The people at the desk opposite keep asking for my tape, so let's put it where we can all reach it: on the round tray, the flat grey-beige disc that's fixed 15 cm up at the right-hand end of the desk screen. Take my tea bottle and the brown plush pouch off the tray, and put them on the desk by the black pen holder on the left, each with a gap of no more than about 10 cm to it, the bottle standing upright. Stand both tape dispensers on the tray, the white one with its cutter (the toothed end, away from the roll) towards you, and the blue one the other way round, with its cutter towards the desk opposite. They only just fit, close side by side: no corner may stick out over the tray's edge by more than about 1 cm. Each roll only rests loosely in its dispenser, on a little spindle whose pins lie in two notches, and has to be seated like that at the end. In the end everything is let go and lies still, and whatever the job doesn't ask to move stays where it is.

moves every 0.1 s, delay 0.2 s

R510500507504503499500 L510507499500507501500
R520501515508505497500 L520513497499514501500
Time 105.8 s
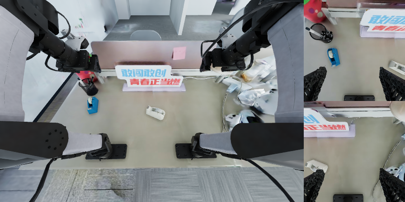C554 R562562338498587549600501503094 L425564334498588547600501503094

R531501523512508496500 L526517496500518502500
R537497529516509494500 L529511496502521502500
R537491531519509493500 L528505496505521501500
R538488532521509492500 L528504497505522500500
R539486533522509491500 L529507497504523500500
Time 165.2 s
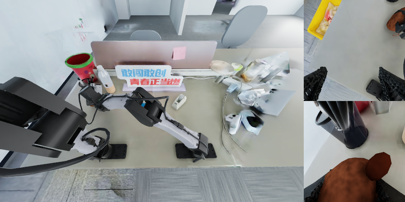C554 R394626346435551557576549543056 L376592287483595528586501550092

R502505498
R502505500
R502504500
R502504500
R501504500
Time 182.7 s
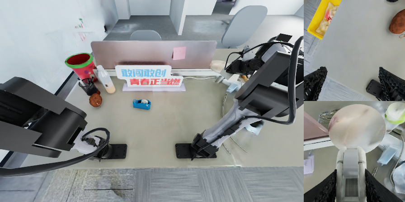C554 R617589374504576565599507486042 L376592287483595528586501550092

R500500500500500500490
R500500500500500500490
R499500502
R496499504
R492496506504496503490
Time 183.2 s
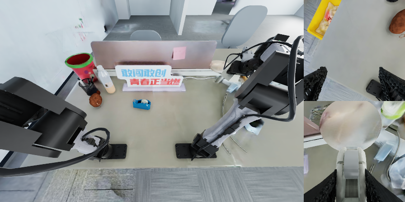C554 R620592373511579560598501481042 L376592287483595528586501550092

R491494508505495503490
R490493509505495504490
R490493509506495504490
R489483503507494503490
R487473497509493503490
R486469496515490501490
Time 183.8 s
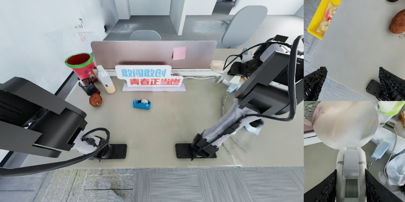C554 R620593372511580559598501481042 L376592287483595528586501550092

R485465496522487499490
R486460496528485496490
R490451502533483493490
R492446508534483491490
R492445510533483490490
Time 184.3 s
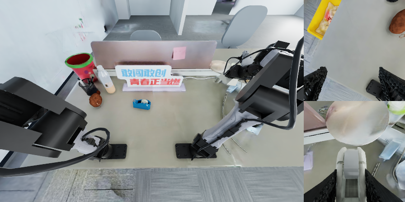C554 R616593369501572569599509489042 L376592287483595528586501550092

R491449509528485490490
R492453507525487491490
R493456505520489491490
R494459503517491492490
R494461502514493493490
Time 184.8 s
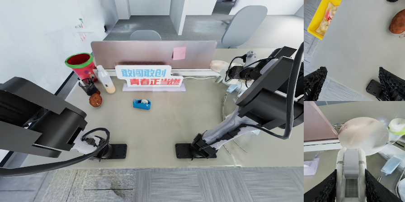C554 R615589371496557582600508500042 L376592287483595528586501550092

R494464500512494493490
R494466499511494494490
R494467499511494494490
R495470500510495494490
R496479501507496496490
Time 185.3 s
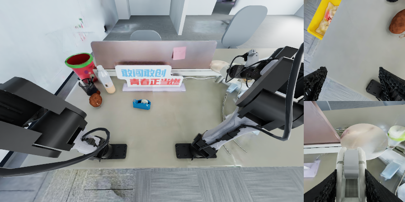C554 R614585371495552585600506503042 L376592287483595528586501550092

R497492501503497498490
R499502501
R501505500
R502505500
R502505500
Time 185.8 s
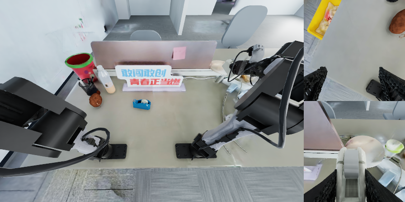C554 R613577372493545589600500508042 L376592287483595528586501550092

R501505500
R501505500
R501505500
R501505500
R501504500
R501504500
R501504500
R501504500
R502503501
R502503501
R501501501
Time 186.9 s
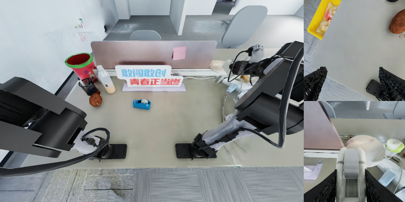C554 R613578371493545589600501508042 L376592287483595528586501551092

R501499500
R501497500
R501498500
R501499511499500500490
R501500522498500500490
R502501532496500500490
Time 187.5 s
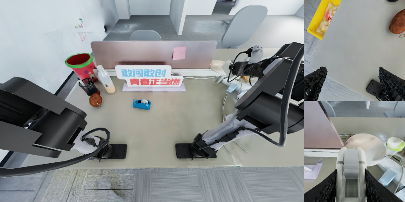C554 R613579372493547588600501507042 L376592287483595528586501551092

R499502538496500500490
R497502538495500501490
R497503536495501501490
R499503534495502501490
R499504532495503501490
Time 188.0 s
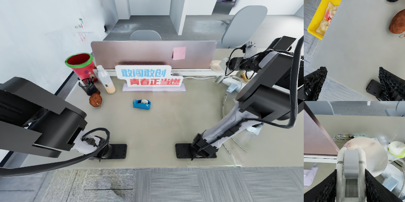C554 R614581384493551586600500508042 L376592287483595528586501551092

R498504531496502502490
R497505530497502502490
R497504528498502502490
R497503524
R497501520
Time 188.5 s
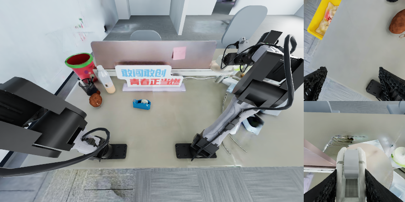C554 R614583396493555583600500508042 L376592287483595528586501551092

R497500517
R497499515
R496498514
R496498512
R496497512
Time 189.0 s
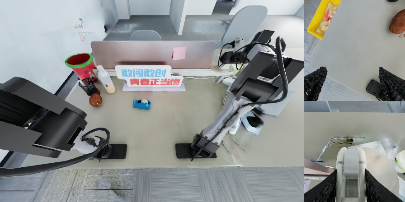C554 R614585403493556583600501507042 L376592287483595528586501551092

R497497512
R497497514
R496498512
R496498509
R496497506
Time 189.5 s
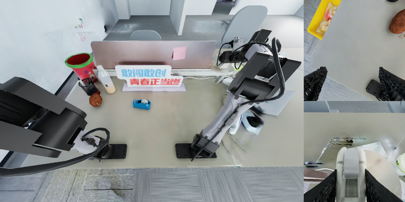C554 R614586406494556583600501507042 L376592287483595528586501551092

R497496506
R497495506
R497495506
R497496505
R498498503
